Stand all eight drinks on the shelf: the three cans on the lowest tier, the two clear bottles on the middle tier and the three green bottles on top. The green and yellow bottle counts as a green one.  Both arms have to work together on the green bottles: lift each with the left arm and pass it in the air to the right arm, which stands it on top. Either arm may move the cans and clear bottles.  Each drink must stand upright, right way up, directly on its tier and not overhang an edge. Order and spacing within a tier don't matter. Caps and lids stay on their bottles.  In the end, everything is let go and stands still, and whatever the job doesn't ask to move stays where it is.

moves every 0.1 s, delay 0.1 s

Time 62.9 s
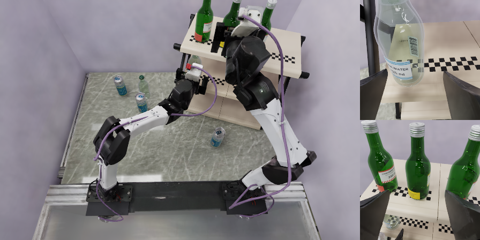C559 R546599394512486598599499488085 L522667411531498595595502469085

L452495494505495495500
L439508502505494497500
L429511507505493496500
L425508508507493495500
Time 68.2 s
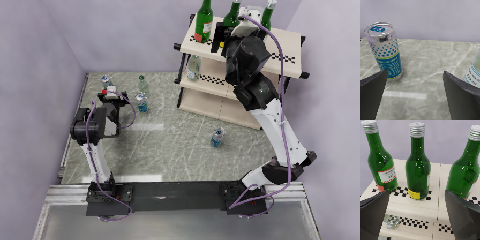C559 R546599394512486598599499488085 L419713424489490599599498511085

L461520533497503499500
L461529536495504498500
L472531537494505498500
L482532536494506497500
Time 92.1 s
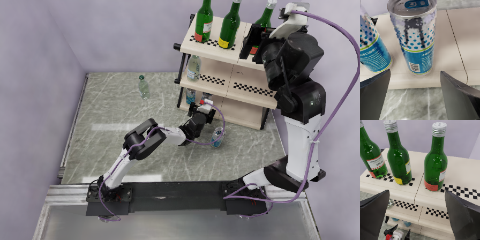C559 R563595380503498600600502497085 L537717401530509595595506470076

R498519497490495497500 L456474500507495491509
R498516498493496498500 L441476509507494492507
R499510499495498499500 L432475516508494492500
R500505500 L429474519509495492500
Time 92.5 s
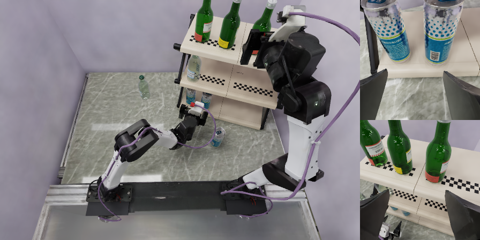C559 R563599379498506600600499502085 L523716399526508596596506474085

R500503500 L431473518510496492500
L434473516511496492500
L435474514512497493500
L435475512512497494500
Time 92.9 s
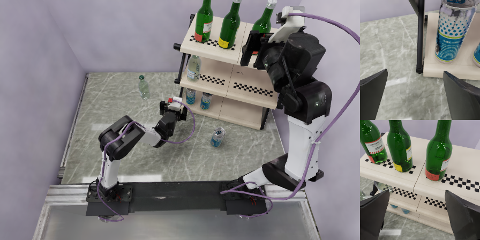C559 R563600379497508600600498503085 L498715404517507598598504483085

L434475511512498495500
L434475510512498495500
L435475510512498496500
L442476511512499496500
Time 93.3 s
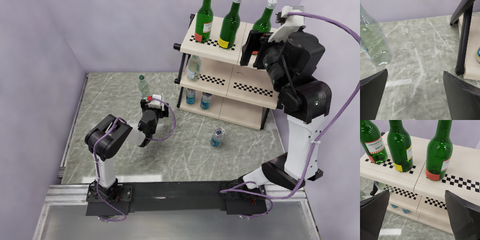C559 R563600379497508600600499503085 L474714408510504599599502490085

L448478511512500497500
L459483512511501497500
L467488512510501498500
L484486519511502498500
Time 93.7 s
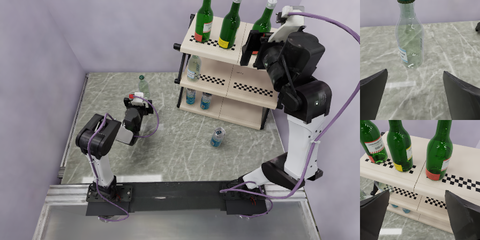C559 R563600379497509600600499503085 L455713411505501600600500495085

L496487526511503498500
L504491526509503499500
L506491523508503499500
L504490512508501499500
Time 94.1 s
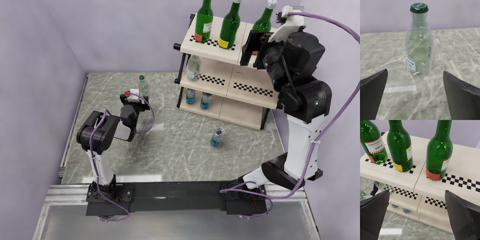C559 R563600379497509600600499503085 L451713416506498600600499494085

L502490507507500499500
L501492505506499499500
L501491505506499499500
L501491505506500499500
L501491505506500499500
L501491505506500499500
L501491505506500499500
L501492505506500499500
L501491505506500499500
L501491505506499499500
L500491505506499499500
L501491505506499499500
L501491505506500499500
L501491505506500499500
L501492509507500499500
L501492513508500499500
L502497523509500499500
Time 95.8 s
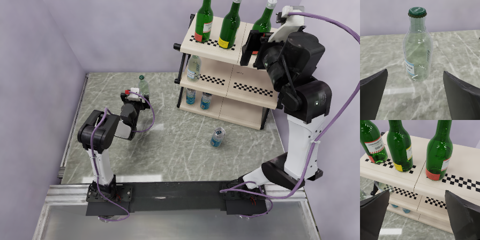C559 R563600379497509600600499503085 L452712419507497600600499493085

L502502532509500499500
L503506538509500499500
L504508539508501499500
L504506536507501500500
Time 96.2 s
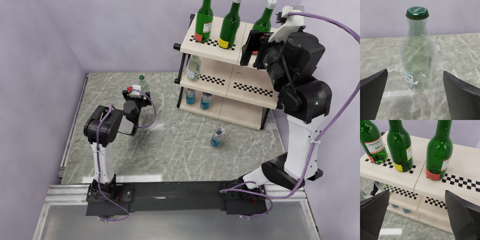C559 R563600379497509600600499503085 L453716427506495600600499494085

L504506532506501500500
L502505528506501500500
L502508525504501500500
L501509519503500500500
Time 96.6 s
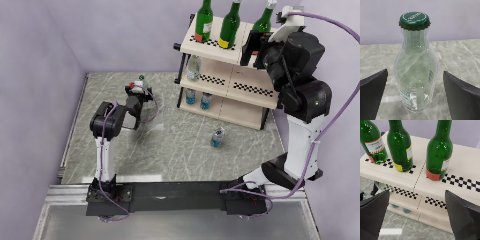C559 R563600379497509600600499503085 L454717436507492599600498493085

L501508514
L500504508502500500460
L499501504502499500460
L499500503502499500460
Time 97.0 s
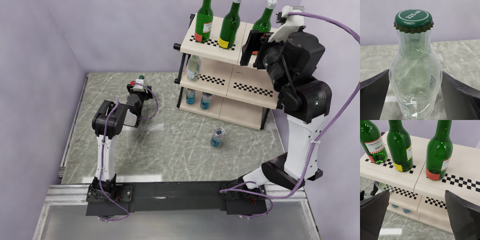C559 R563600379497509600600499503085 L454719440507493599600498493068

L498500503502499500460
L498499503503499500460
L498499503503499500460
L498499503503499500490
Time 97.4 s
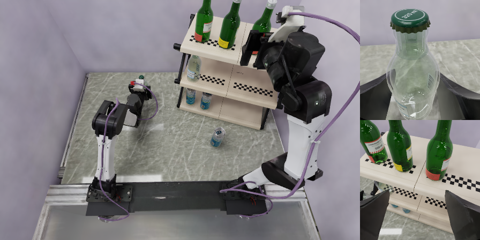C559 R563600379497509600600499503085 L455719440508493599600498492061

L498498503503499500490
L499485506508499499490
L500473508514500498490
L501447510520500496490
L501421511526500495490
L503409506526500495490
L505398502527500495490
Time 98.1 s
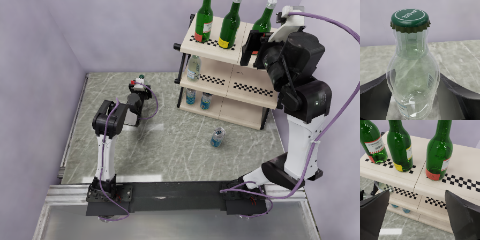C559 R563600379497509600600499503085 L455719441508493599600498492061

L512395487527500494490
L520391474526500494490
L530384459529500493490
L542384448530502493490
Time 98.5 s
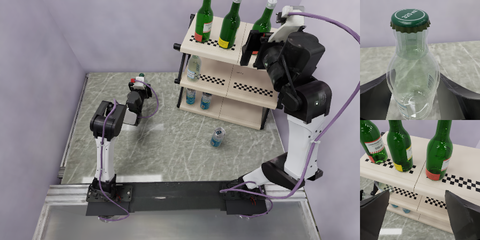C559 R563600379497509600600499503085 L455716440507495600600499493061

L547387444530503491490
L545391441530502490490
L537392441530500488490
L531391440530498486490
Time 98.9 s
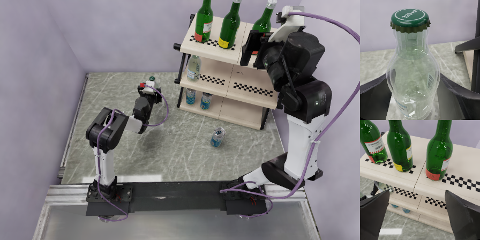C559 R563600379497509600600499503085 L473703423515491598599499485061

L531387446529498484490
L533383451528498483490
L538381458526499482490
L541384463522499483490
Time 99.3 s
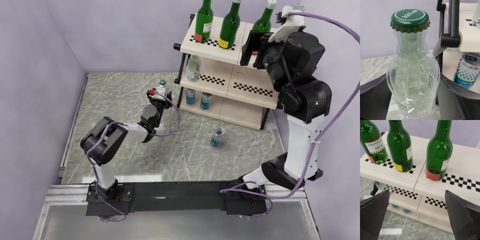C559 R563600379497509600600499503085 L488689408519483597598499481061

L545388468519500483490
L546393469517500484490
L546400469515501485490
L546407469513501485490
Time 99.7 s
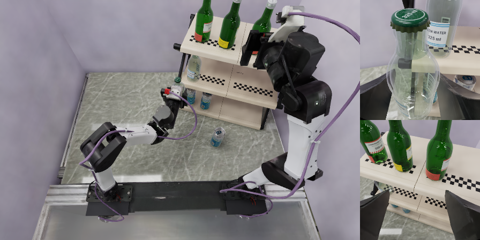C559 R563600379497509600600499503085 L504675400521478595598497478061

L546409471512501485490
L546414474511502486490
L544424479511502487490
L541434482510502489490
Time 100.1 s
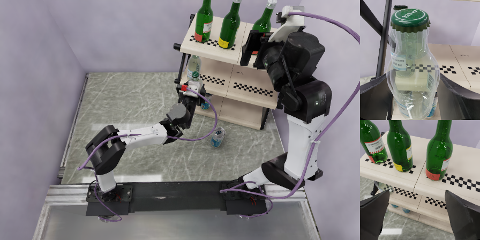C559 R563600379497509600600499503085 L521658392524473593596494474061

L533441487512501488490
L526441490514501486490
L513444500520501484490
L503444509525501482490
